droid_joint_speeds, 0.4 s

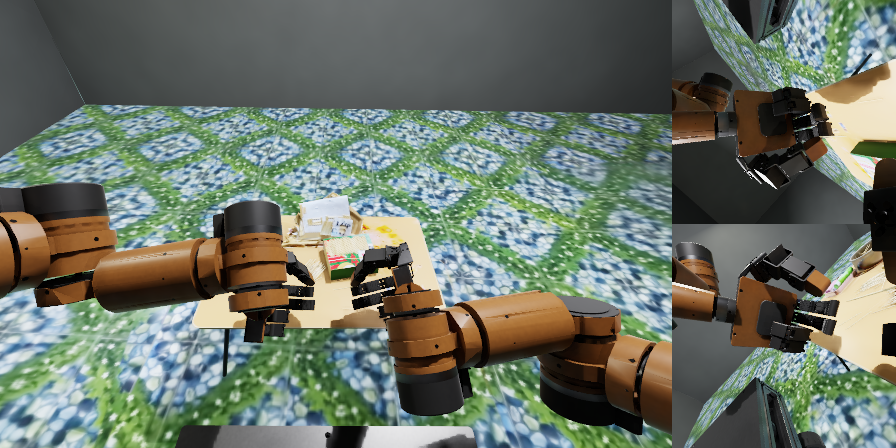R joints 151 -103 15 75 19 -113 -6, 553 -53 95, 20 94 -27, -1 28 96, 7, tips -97 -84 139, -79 -90 137, -52 -101 133, -37 -90 43, -19 -109 34. L joints -151 -95 -30 73 -17 -111 11, 549 44 95, 35 -92 -19, -6 18 -98, 25, tips -95 80 143, -86 102 145, -64 120 142, -37 90 42, -19 109 34. Torso joints 105. Base. Camera 94 -3 679, 76 -1 -65, 0 -100 2

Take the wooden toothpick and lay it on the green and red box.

[0.23, 0.37, -0.43, 0.24, -0.07, 0.19, -0.89, 0.96, 0.000, 0.000, 0.000, 0.000, 0.000, 0.000, 0.000, 0.000, 0.000, 0.000, 0.000, 0.000, 0.000, 0.000, 0.000, 0.11, 0.29, 0.03, 0.58, -0.10, -0.26, -0.11, 0.84, 0.000, 0.000, 0.000, 0.002, -0.002, -0.001, 0.000, 0.000, 0.000, 0.000, 0.000, 0.000, 0.000, 0.000, 0.000, 0.000, 0.000, 0.000, 0.000]
